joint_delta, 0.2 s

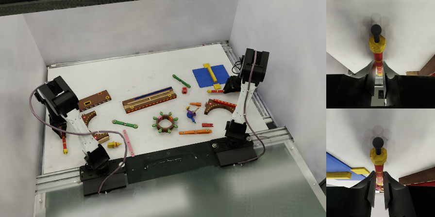R joints -30 113 70 -48 -15 72, 323 -405 24, 11 23 -97, -97 23 -6, 13. L joints 30 119 77 -59 -6 25, 233 481 15, -22 0 -97, 9 -100 -2, 13. Camera -595 162 1148, 61 -14 -78, -22 -98 0

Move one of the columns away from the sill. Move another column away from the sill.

R496509489490504505487 L501503497490503502487
